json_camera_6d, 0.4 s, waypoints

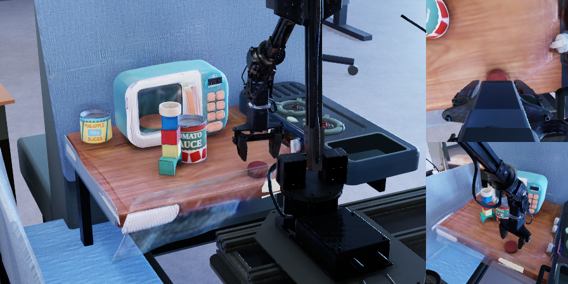R 86 18 1425, -1 90 43, 97 -10 23, 55. Camera 638, 0 -91 -40
{"arm": {"position": [0.086, 0.018, 1.425], "rotation": [-0.251, -0.414, 0.875, 0.968, -0.099, 0.231], "gripper": 0.055}}

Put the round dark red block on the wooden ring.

{"arm": {"position": [0.085, 0.035, 1.429], "rotation": [-0.250, -0.411, 0.877, 0.968, -0.097, 0.230], "gripper": 0.056}}
